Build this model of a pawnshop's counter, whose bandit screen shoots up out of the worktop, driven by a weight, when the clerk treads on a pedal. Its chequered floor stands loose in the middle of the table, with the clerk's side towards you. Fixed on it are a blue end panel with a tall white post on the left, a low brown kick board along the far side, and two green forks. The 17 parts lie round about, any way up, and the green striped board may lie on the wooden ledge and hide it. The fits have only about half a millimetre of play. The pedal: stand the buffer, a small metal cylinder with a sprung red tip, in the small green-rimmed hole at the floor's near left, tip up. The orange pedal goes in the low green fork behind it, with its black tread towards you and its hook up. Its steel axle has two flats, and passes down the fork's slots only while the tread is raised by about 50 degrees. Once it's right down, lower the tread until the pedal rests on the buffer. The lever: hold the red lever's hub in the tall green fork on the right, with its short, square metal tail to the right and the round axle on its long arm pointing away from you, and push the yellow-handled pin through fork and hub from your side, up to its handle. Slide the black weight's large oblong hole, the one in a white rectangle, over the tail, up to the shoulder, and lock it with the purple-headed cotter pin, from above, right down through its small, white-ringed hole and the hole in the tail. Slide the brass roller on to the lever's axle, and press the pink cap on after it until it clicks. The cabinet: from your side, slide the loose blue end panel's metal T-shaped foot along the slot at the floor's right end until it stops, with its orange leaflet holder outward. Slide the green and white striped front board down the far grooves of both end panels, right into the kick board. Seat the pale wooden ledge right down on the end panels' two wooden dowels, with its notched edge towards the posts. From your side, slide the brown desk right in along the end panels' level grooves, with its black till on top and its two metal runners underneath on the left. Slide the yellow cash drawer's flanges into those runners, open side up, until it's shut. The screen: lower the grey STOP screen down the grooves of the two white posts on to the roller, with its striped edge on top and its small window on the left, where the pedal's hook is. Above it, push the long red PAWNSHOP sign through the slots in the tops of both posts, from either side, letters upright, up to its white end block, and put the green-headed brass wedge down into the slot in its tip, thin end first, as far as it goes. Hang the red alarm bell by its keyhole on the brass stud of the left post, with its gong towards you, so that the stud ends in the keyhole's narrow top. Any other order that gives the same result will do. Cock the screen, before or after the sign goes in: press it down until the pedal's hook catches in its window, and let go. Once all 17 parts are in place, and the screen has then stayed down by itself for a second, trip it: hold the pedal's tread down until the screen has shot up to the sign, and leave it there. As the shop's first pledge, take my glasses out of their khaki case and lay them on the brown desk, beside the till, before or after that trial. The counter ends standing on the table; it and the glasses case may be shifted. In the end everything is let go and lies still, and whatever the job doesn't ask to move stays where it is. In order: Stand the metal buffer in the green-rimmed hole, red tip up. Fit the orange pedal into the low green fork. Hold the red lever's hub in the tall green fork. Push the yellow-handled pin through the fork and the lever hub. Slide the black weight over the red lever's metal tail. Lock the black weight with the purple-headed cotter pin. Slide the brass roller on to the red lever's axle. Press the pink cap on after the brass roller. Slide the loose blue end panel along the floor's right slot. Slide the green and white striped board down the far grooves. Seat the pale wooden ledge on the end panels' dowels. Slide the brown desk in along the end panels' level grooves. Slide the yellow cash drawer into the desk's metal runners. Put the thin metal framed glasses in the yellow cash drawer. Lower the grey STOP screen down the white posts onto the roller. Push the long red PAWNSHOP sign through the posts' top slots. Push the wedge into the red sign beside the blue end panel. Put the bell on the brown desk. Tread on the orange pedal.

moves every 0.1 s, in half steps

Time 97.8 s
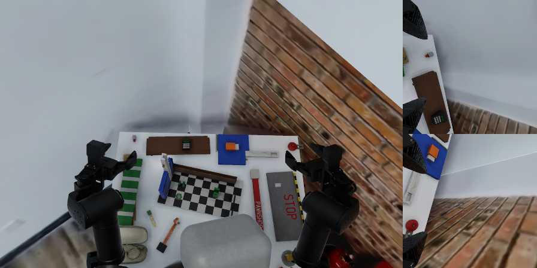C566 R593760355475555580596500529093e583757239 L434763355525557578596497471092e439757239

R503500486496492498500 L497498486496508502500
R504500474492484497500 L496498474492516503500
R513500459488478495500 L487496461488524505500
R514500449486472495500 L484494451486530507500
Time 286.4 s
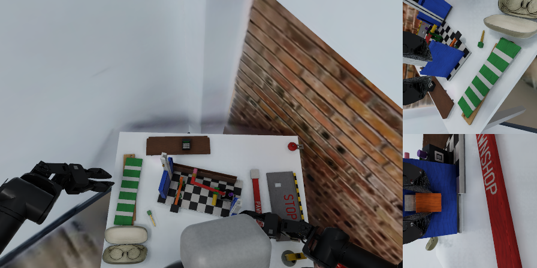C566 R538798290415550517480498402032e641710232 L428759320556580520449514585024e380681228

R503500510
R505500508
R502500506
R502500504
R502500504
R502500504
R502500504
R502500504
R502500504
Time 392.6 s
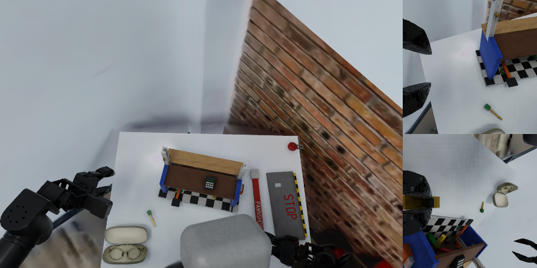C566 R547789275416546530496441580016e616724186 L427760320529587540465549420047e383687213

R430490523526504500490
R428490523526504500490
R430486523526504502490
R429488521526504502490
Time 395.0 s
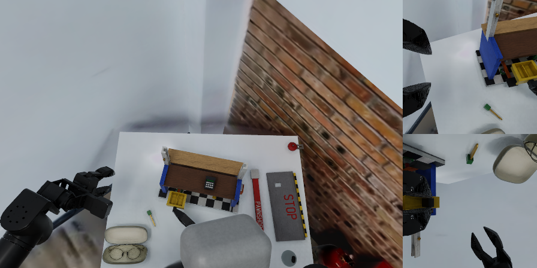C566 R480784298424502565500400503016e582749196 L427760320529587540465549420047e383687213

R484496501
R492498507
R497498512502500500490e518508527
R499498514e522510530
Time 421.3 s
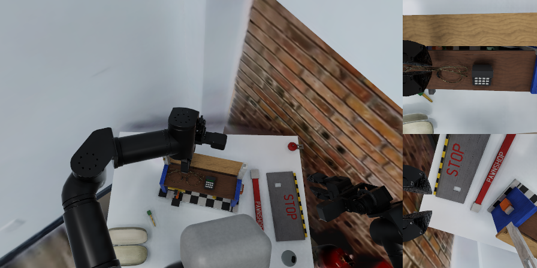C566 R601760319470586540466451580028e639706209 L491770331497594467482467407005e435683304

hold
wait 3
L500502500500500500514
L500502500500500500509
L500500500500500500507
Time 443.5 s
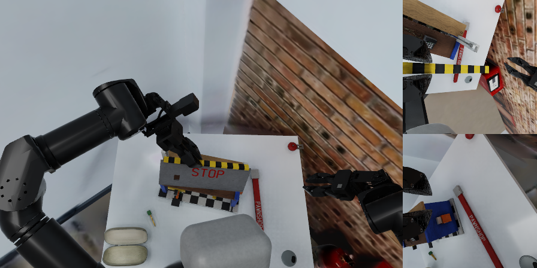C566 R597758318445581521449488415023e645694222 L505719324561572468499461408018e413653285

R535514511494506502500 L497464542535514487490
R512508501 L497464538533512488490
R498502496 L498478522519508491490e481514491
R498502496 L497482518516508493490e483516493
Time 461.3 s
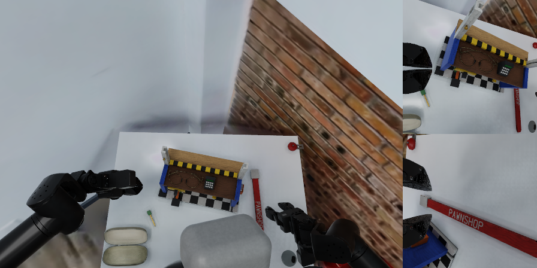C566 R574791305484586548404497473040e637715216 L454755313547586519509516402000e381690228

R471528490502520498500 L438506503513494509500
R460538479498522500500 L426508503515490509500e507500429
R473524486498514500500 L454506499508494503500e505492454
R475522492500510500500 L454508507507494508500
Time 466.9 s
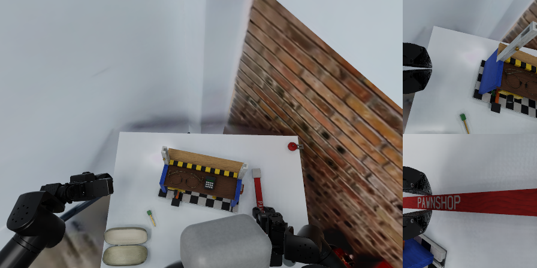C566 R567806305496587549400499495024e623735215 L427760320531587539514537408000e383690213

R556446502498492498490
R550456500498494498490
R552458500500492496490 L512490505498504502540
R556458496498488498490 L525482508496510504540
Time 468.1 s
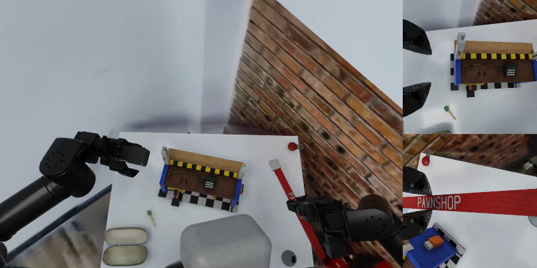C566 R585763305485592536406498466024e644695228 L457738330530595510476518405046e385679256

R462396525498484496490 L589428540489530509500
R450402524496484498490 L591428537489532509500e567468615
R444404524496482498490 L589426538488530507500e576472609
R438408525498482496490 L593430535488530505500
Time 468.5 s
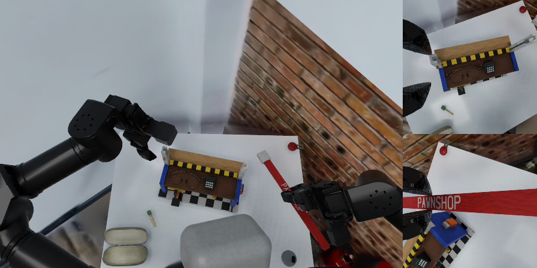C566 R574744309482594530411497455024e644675243 L474724337525597495455507411046e399672279

R434410525498484496490 L591430535488530507500
R427416521496484498490 L591428535488530507500
R422422524496484498490 L591428535488530507500
R427438521498486498490 L570448527490522505500
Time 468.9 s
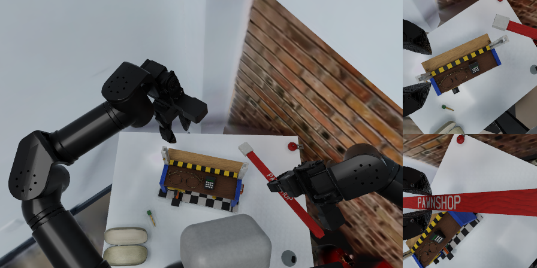C566 R559729312480595524416496445024e635655257 L491712343517597482438496422046e419664294

R435452519498488498490 L553466518494516504500e576462526
R439458515498488498490 L541476513494512502500e563462515
R461476509498492498490 L523486510498508504500
R461476509498494500490 L512498505
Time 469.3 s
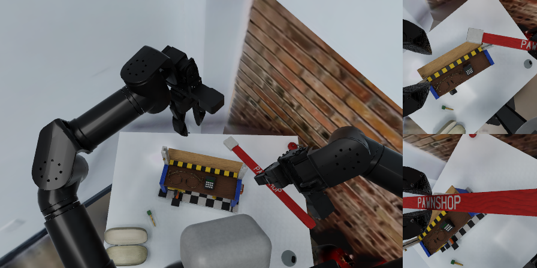C566 R549722315479596521420496440024e625644264 L498708345513596477432492427046e431659298

R448470508496492500490 L512500503498504502500
R435460513498488498490 L516500501496506502500e526476500
R459476509498492498490 L510502501e518470495
R463476509498494500490 L496500504
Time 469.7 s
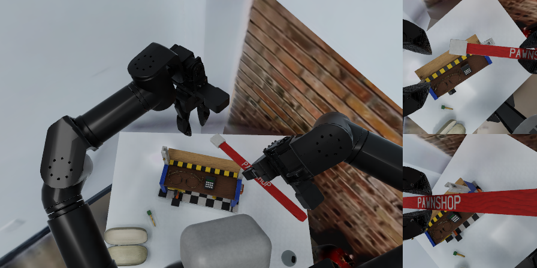C566 R540716317479596518424495436024e616638270 L500708345512596475430490429046e434656298

R458474507498492500490 L496498502
R452472508498492500490
R462480505498494500490 Le503476490
R474486504 Le503472488
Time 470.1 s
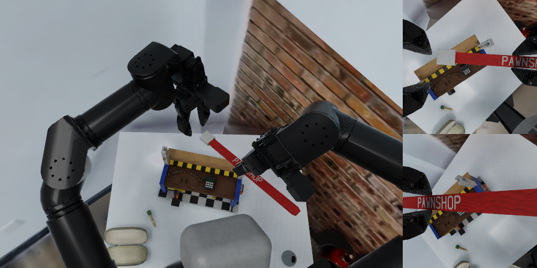C566 R532711318478596516426494433024e609635273 L501708345512596475430491429046e435654297

R480488503498496500490 L494498502
R480488501 L496500500
R480490503
R484492501500496500490 Le503482492
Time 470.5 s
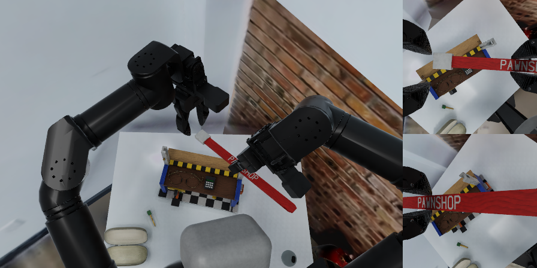C566 R530710319478596515427494432024e606633275 L500708345512596475430490429046e435652297

R486492501 Le505478490
R486492501 L496498502
R486492501498498500490
R486492501
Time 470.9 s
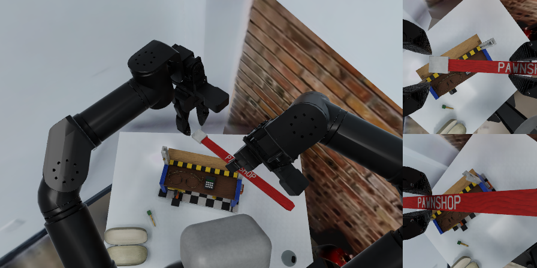C566 R527708319478597514428494431024e603633275 L500708345512596475430490429046e436650296

R490496501
R494500498 Le502488494
R496500498 Le502488494
R496500498
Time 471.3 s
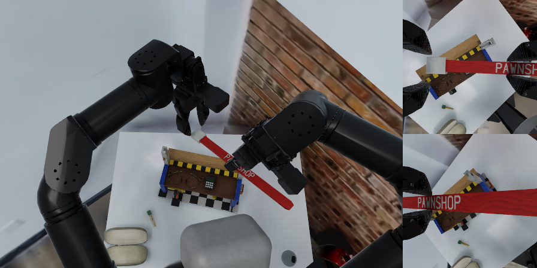C566 R527708319478597514428494431024e603632276 L500708345512596475430490429046e437648295

R498498498
R498500496
R496500498
R496498498
R496498498
R496500498
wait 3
L504512500502500496500
L510524499502502494500
L504520496
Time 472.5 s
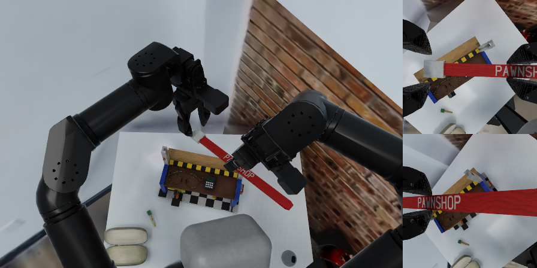C566 R526708319478597514429493430024e602632276 L501710345514596476429493430046e436649295

L502520496
L502520496
L500522496e498494496
L498518496e500492494
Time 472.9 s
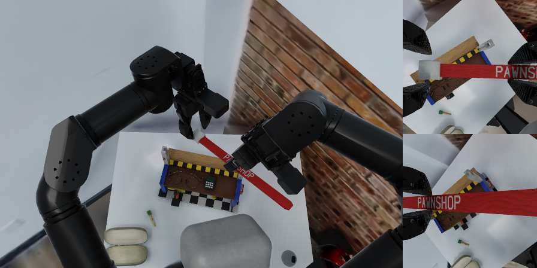C566 R526708319478597514429493430024e602632276 L502714345515596476429493430046e435649295

L498514498502500500500
L502514496
L500514494
L498514496
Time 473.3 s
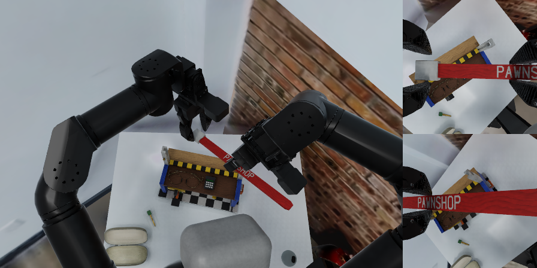C566 R526708319478597514429493430024e602632276 L503716344515596477429494430046e435649295

L498508498
L496504498
L496502500
L498502500
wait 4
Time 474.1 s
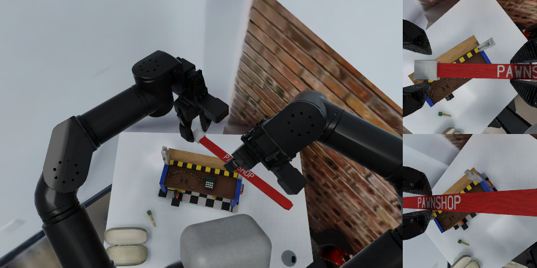C566 R526708319478597514429493430024e602632276 L503717344515596477429494430046e435649295

L498502500500500500460
L498502500500500500460
L498500500500500500462
L500500500500500500467
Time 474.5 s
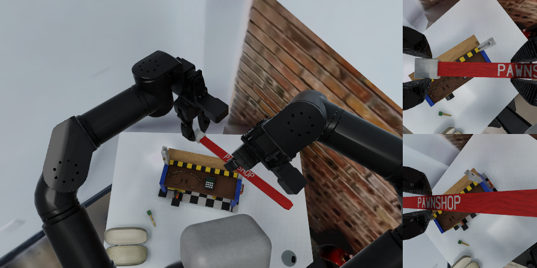C566 R526708319478597514429494430024e602632276 L502717344515596477429494430034e435649295

L500500500500500500466
L500500500500500500466
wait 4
R500498498500498500517
R500498498500498500517
R500500500500500500515
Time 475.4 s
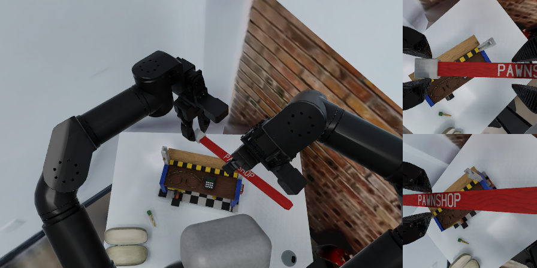C566 R525707318477597513429493430036e602632276 L502717344515596477429494430034e435649295

R504502504502500500507
R506502506
R506502506
R504502506
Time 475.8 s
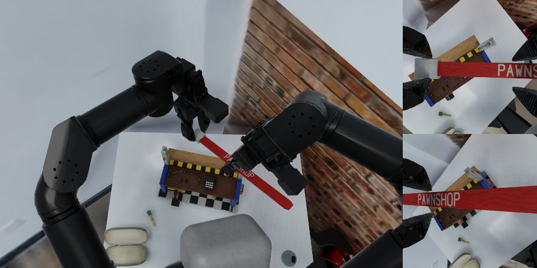C566 R525707318477596513429492430040e603633276 L502717344515596477429494430034e435649295

R504502506
R504500506
R506500506
R506502506
R506502506
R504500506
R505500508
R505500508
R506502506
R506502506
R506502506
R504502506
R504502506
R506502506
R508490505
R510478503
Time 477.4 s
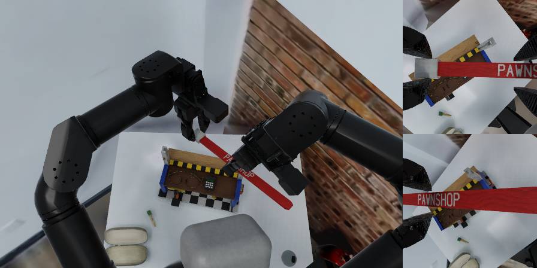C566 R526707318477596513430492429040e603632276 L502717344515596477429494430034e435649295

R514456503502504500500
R518444503504506500500
R525434510510512501500 L476500502508498497490
R529432512514516503500 L450498506516494495490
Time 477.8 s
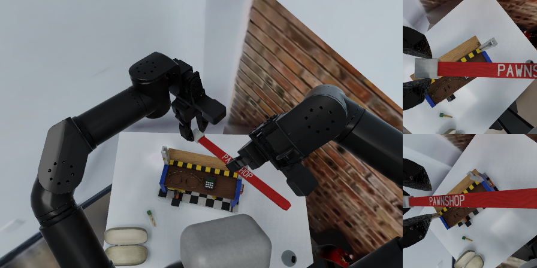C566 R528697317476596515427492432040e603628271 L501717344516596479429496429034e433649294

R540446519518518505500 L428496505520490495490
R544462523519518507500 L426496503520490495490
R544474521517516507500 L432496501518492495490
R550486522517512507500 L432496503518492493490
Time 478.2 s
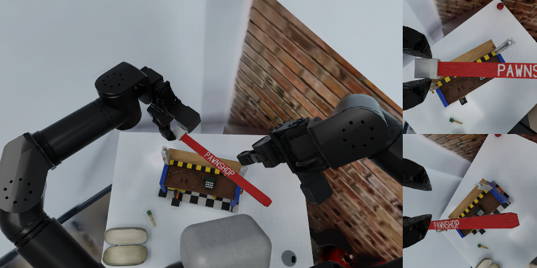C566 R535687321472591530420495440040e612628260 L486716346521598495435510425034e415648284

R558496526519508507500 L430496503522490492490
R560502528521508507500 L426496503522490492490
R535500515512504505500 L456498497512496497490e449526466
R529514512510498503500 L454498499512494495490e451534463
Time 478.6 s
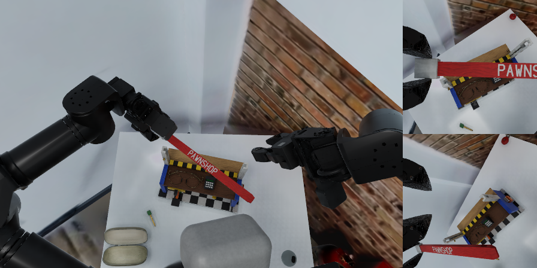C566 R544688324469586540418497443040e623635255 L473716347525597508440522423034e402652273

R535528517512494505500 L446496502520494493490
R541538517515492507500 L428494507523490490490
R525524510508496505500 L456498501514494493490
R514536505506490506500 L456502501514494493490
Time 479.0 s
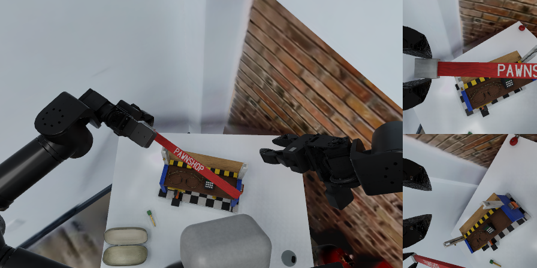C566 R549693327463582544421498438040e632646254 L462715348529593522446535424034e392660264

R513554507506484506500 L444502504520494493490
R516570505506482506500 L428504503521492490490
R510542503504490502500 L458502501512496495490
R506544504502488504500 L458504503512494495490
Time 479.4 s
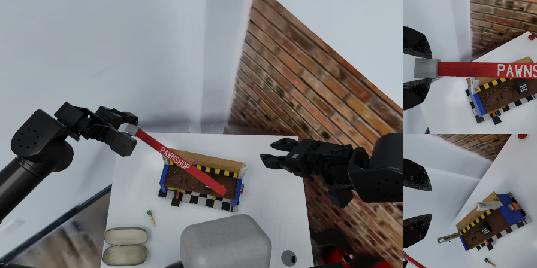C566 R550703327456579543428497431040e637655253 L452716349531589533451545425034e386668255

R504558506506482506500 L444504506520492493490e474566448
R508578501504480506500 L428510505521490488490e473582434
R504550500502488502500 L460506501514496493490
R506550502502488502500 L458504503514494495490
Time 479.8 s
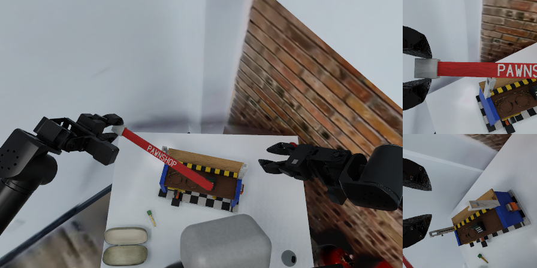C566 R550714327447576538439497421040e641665250 L440717351533582546457557430034e382681244

R504560504504482506500 L444504508520494495490
R508580499502480506500 L426512507521490490490
R506554498500490502500 L454510503514494493490
R506554498500490502500 L454512503512494493490
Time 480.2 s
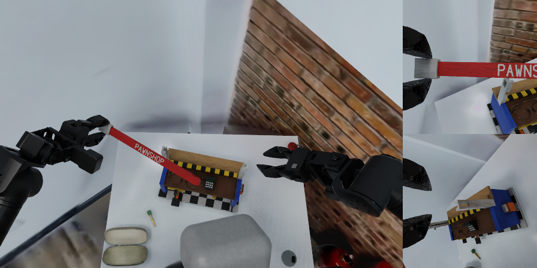C566 R550725328440572533449497414040e643672247 L429718352535574557463567436034e381689234

R504562504506482504500 L444508508520492493490
R510584499502480506500 L423516510521488490490
R508556495500488504500 L456512503512494495490
R510558497500490502500 L454514503512494495490
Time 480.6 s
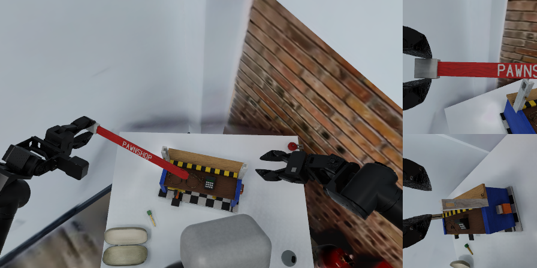C566 R550736327433569527460498408040e644678245 L418720354534565568469576443034e381696227

R504564504504482504500 L446514508520492493490
R510586499500480504500 L424524508519488491490
R506580500500484504500 L430528507519490491490
R502574500500486504500 L430528509521490490490
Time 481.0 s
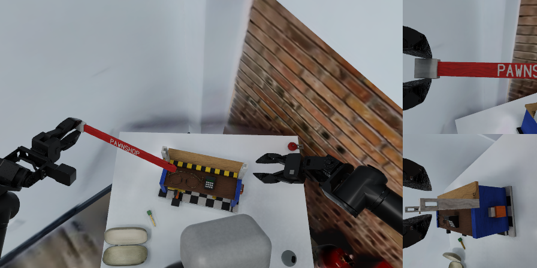C566 R550748328427565520474499404040e644680247 L405723356533551579478586454034e383701221

R500568500500488502500 L432532507519490491490
R500556502500492500500 L434534507521490490490
R498544502500494500500 L434534509522490492490e501500488
R496536502502496500500 L438536509520490493490e500494496
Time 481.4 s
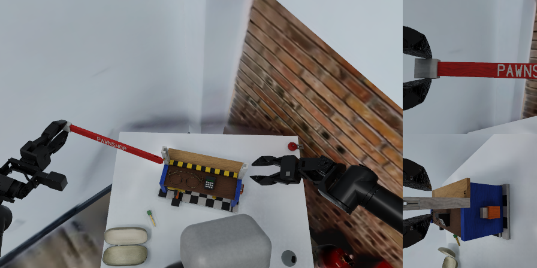C566 R549756328424564515480499402040e643681252 L393727358530537588486593466034e384704218

R500524502 L445546510520490493490
R504512502 L449554512523490490490
R504506504 L464550507518492493490
R504506502 L480550507516492493490
